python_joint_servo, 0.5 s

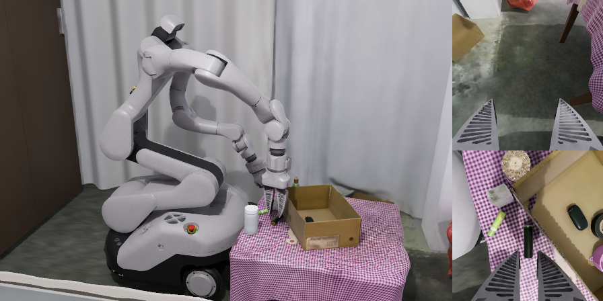R joints 54 -40 -139 -92 59 -41 32, 494 -269 53, 0 0 -100, 96 -28 0, 33. L joints 67 1 1 -102 1 55 0, 433 230 -143, 50 1 -86, -2 -100 -2, 119. Base. Camera 679 -1847 878, -22 91 -34, 97 23 0
right.servo_j([0.942, -0.699, -2.429, -1.604, 1.036, -0.721, 0.551])
right.gripper.move(0.033)
left.servo_j([1.167, 0.009, 0.015, -1.788, 0.014, 0.965, 0.000])
left.gripper.move(0.119)
base.move(0.000, 0.000, 0.000)

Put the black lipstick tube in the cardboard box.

right.servo_j([0.896, -0.685, -2.424, -1.569, 1.036, -0.701, 0.534])
base.move(0.000, 0.000, -0.001)
